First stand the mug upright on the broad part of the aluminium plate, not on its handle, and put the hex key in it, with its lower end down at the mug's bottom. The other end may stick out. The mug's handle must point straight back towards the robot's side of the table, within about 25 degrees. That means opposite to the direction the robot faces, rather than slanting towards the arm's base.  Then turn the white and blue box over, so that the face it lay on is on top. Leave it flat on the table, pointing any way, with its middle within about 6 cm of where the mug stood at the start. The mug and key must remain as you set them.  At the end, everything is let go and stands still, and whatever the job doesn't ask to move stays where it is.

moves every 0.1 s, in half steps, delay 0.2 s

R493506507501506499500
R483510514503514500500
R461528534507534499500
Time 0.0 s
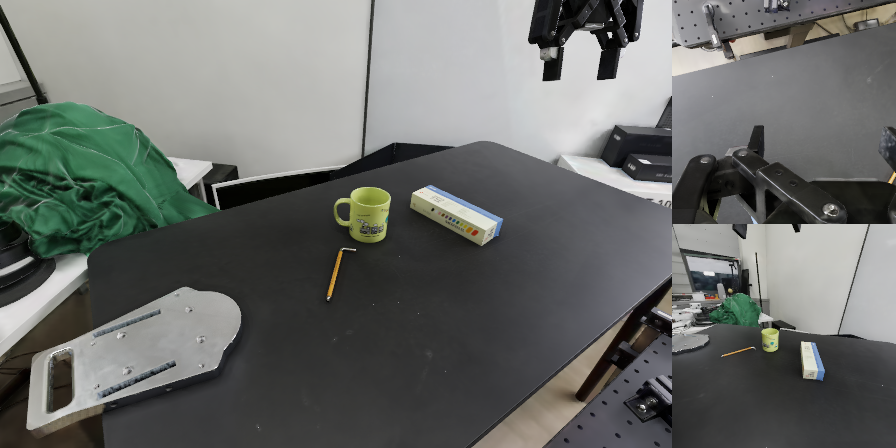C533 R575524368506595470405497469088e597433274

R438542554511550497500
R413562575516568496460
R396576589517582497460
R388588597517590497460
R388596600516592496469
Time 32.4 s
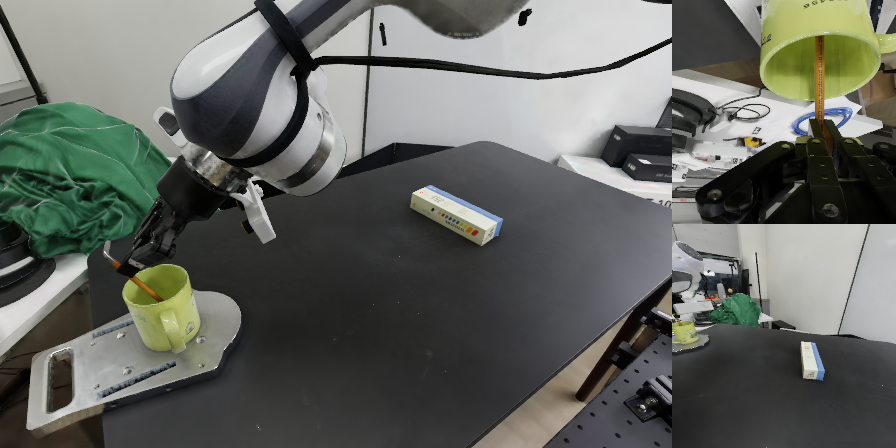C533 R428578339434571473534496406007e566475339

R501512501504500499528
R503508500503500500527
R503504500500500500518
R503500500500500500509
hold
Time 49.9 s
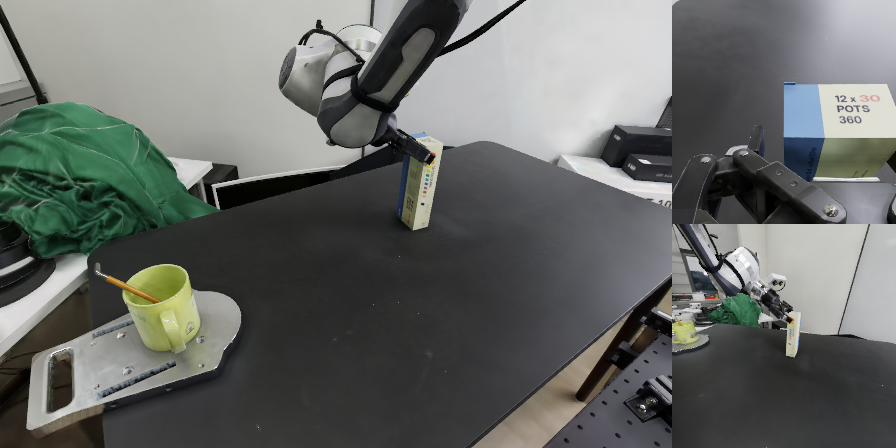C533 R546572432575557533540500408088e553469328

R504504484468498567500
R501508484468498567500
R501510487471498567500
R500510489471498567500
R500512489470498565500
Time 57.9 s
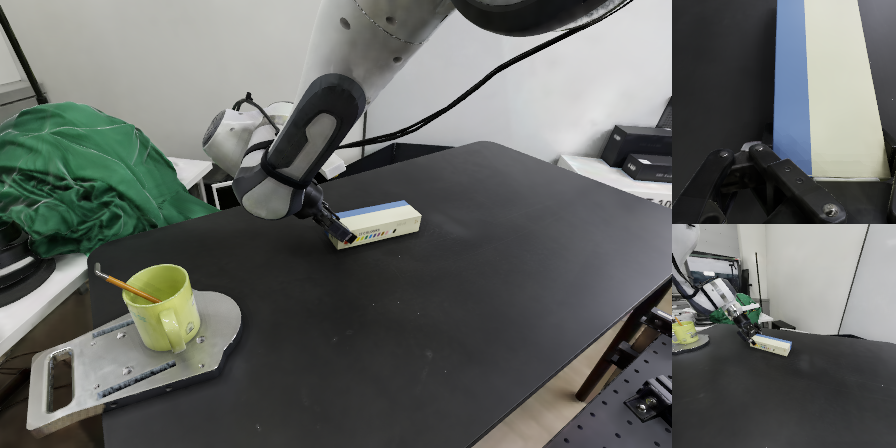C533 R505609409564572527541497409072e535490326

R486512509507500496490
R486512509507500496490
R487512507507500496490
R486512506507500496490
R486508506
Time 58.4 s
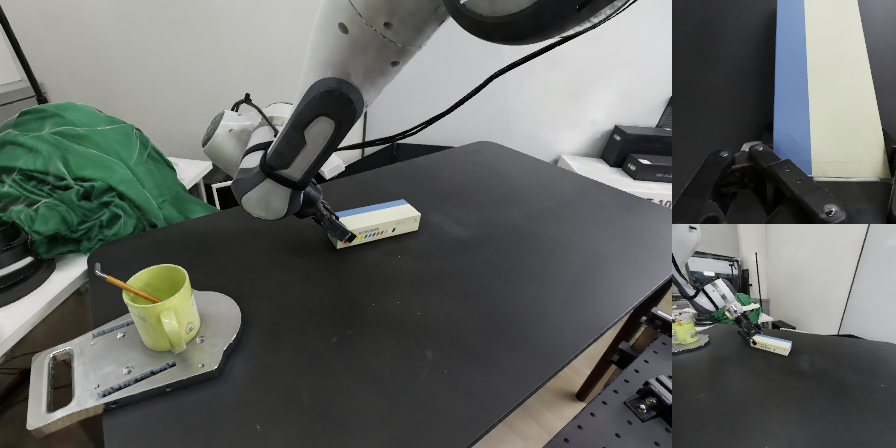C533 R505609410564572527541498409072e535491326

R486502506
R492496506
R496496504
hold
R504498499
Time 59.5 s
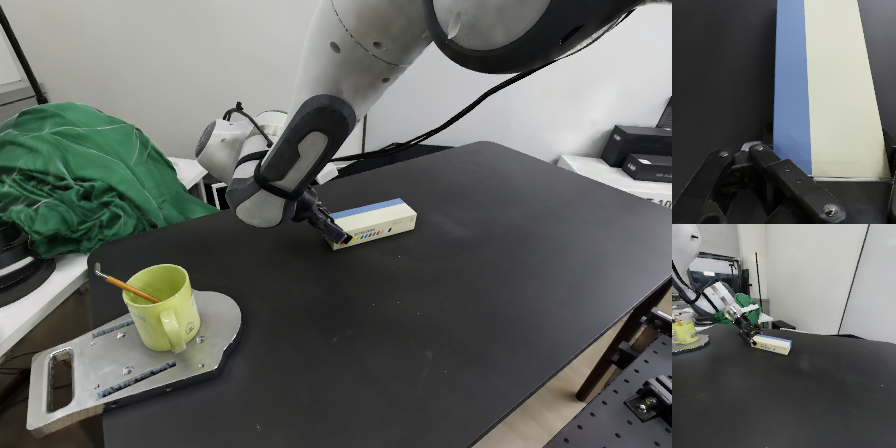C533 R503610411566569530541500409072e534495326

R501498496
R501498496
R503498497
R503498497499500501515
R504496499499500501515
R504496499500500500515
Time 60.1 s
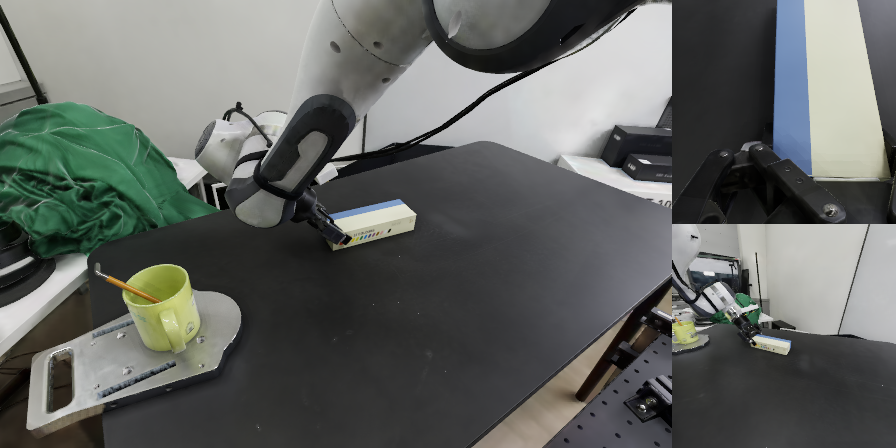C533 R503611411565570529541500409072e534495326

R501496499500500500510
R500490497
R497486497
R494470494
R490454493
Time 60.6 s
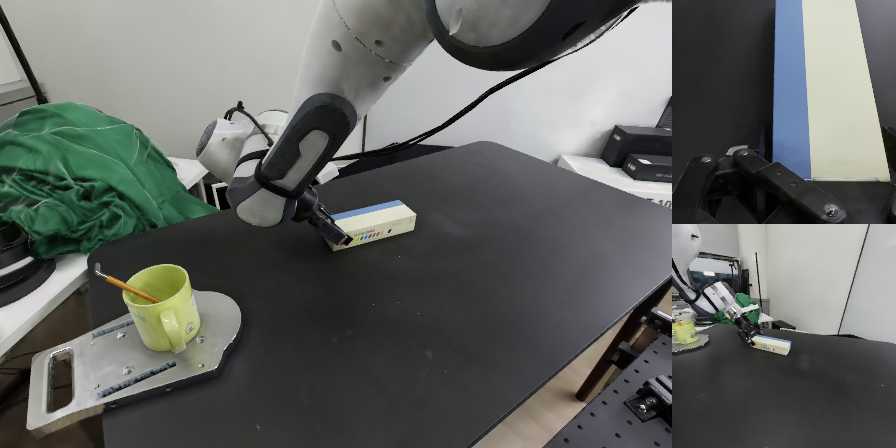C533 R504610411565570529541500409088e534494326

R487426490
R483402489
R480388486
R480384483
R484408482
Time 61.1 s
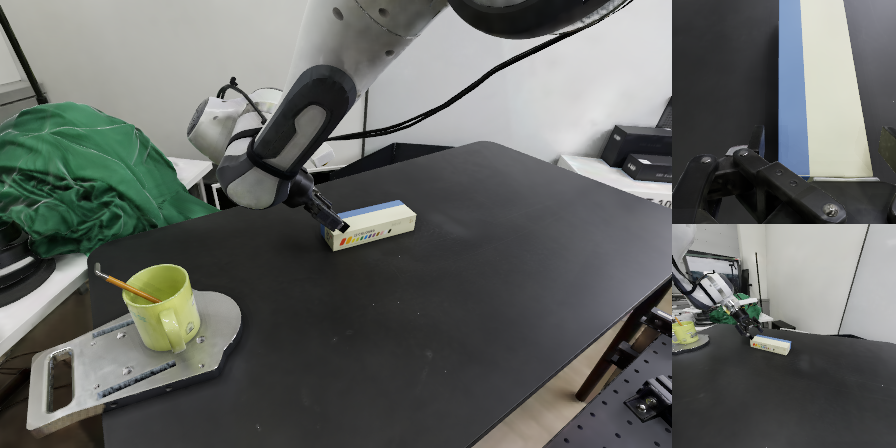C533 R501598411565570530540501408088e535488324

R490436482
R497470483
R501492487
R503504489
R501506490
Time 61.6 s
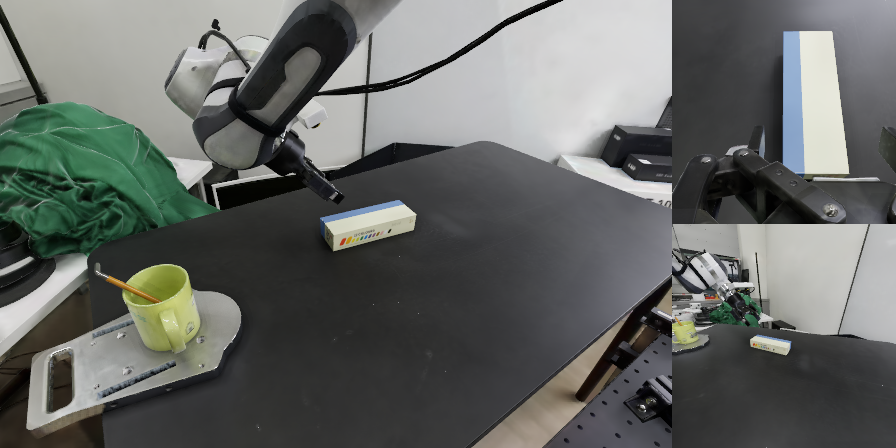C533 R498584410565569531541502409088e536481321

R499504493
R497504494
R497502494
hold
hold
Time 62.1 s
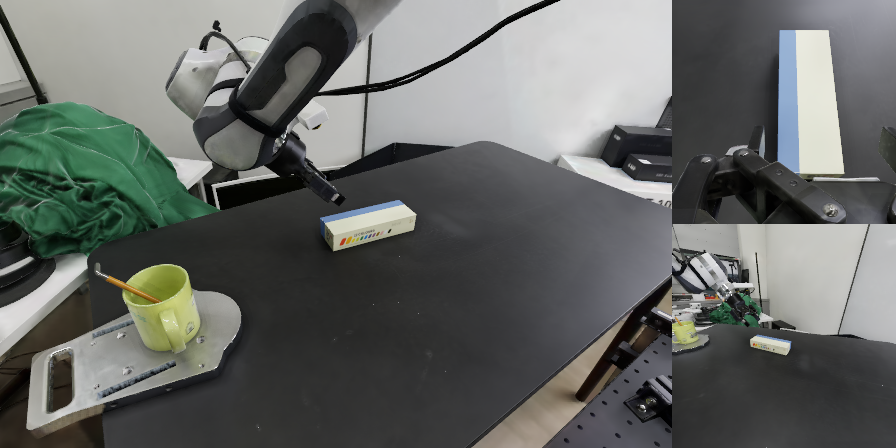C533 R499585408565570530541500409088e536481321

hold
R500498506
R500498506
R499498504
hold
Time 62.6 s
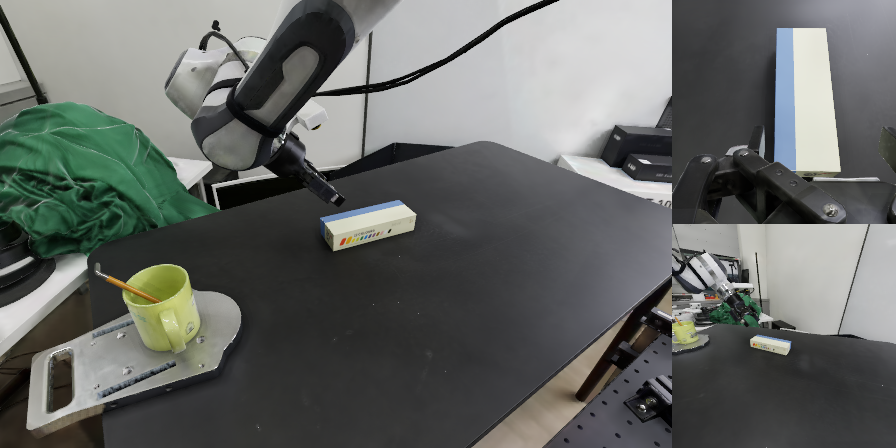C533 R499585408566570529541500409088e536481321

hold
hold
hold
hold
hold
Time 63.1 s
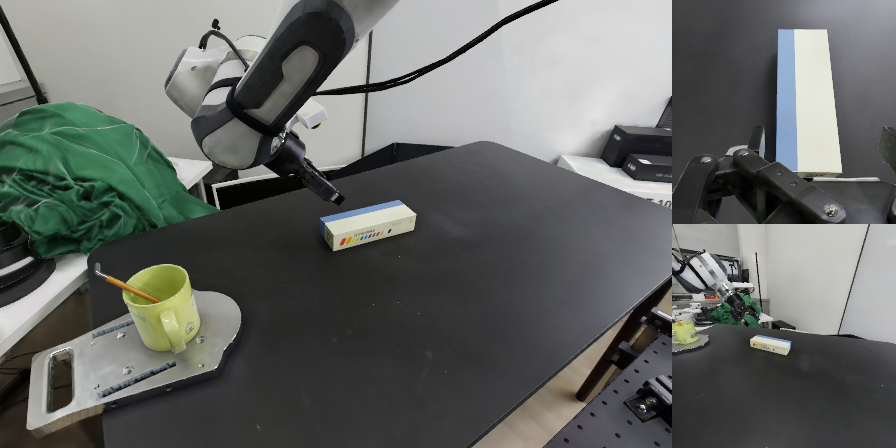C533 R499585408565570529541500409088e536481321

hold
hold
hold
hold
hold
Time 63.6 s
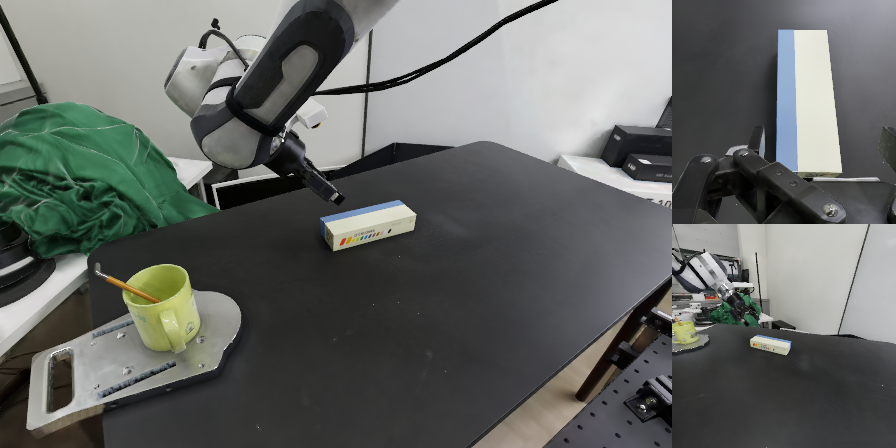C533 R499585408565570529541500409088e536481321

hold
hold
hold
hold
hold
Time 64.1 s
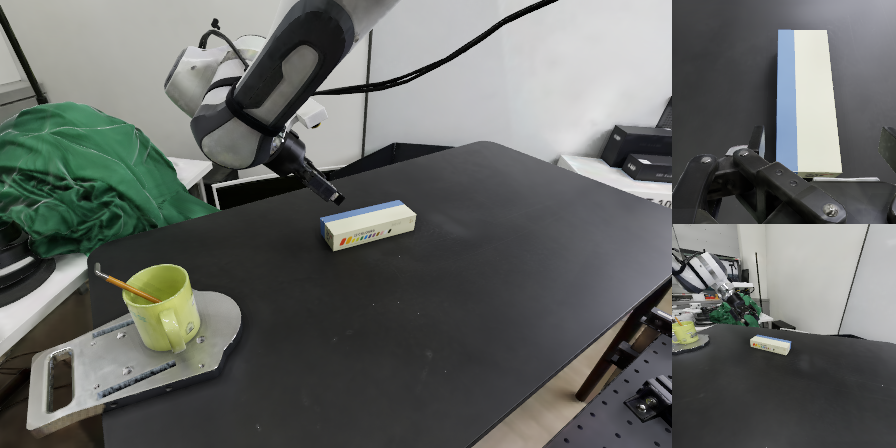C533 R499585408565570529541500409088e536481321

done
